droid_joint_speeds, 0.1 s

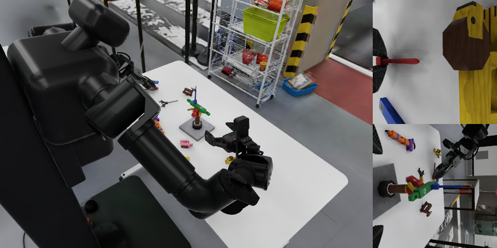R joints -30 -54 56 -81 -46 -19 52, 436 -114 138, 17 96 -23, 98 -17 0, 94. L joints 3 65 -19 -87 -133 -13 21, 467 411 17, 64 -36 -68, 49 87 0, 12. Camera -163 -689 924, 45 57 -69, 79 -61 1

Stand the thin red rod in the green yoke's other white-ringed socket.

[0.00, 0.00, 0.00, 0.00, 0.00, 0.00, 0.00, 0.00, 0.32, 0.40, 0.26, -0.40, 0.39, -0.07, -0.17, 1.00]
